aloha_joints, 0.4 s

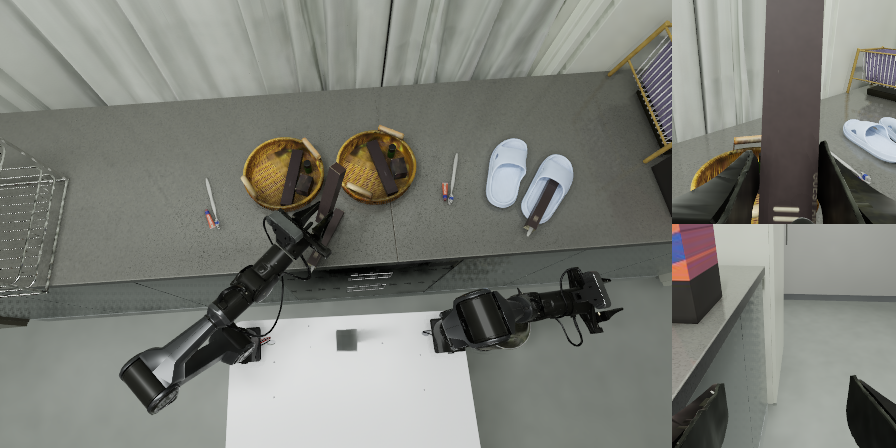R joints -79 77 -20 10 -45 -2, 52 -640 122, 10 -99 -10, -99 -10 0, 60. L joints -46 60 -41 -5 -14 0, 261 30 256, 72 -70 -2, -70 -72 0, 27. Camera -43 -8 1017, 33 2 -94, -5 -100 -3
[-0.809, 1.052, -0.715, -0.093, -0.242, -0.009, 0.27, -1.375, 1.344, -0.352, 0.168, -0.780, -0.032, 0.60]

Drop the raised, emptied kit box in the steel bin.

[-0.809, 1.052, -0.716, -0.093, -0.242, -0.011, 0.25, -1.232, 1.328, -0.435, 0.190, -0.650, -0.034, 0.61]
